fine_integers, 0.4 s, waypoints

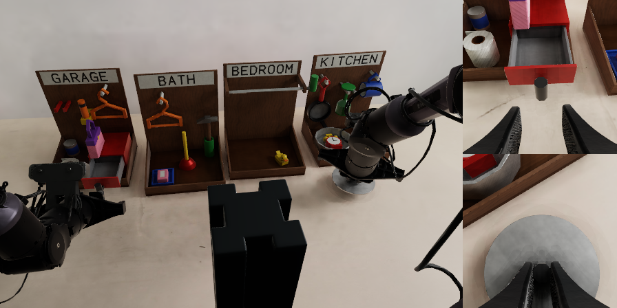R 391 -317 48, 43 -22 -88, -47 -88 -1, 13. L 339 234 76, 87 0 -50, 0 -100 0, 32. Camera -132 -8 579, 76 -5 -65, -7 -100 0
39050,-31715,4788,28511,-7082,7369,1280,33918,23411,7580,-27178,-59,-15691,3225

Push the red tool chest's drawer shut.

39027,-31671,2435,28513,-7071,7268,8,38254,23474,6252,-27071,-236,-16047,3116
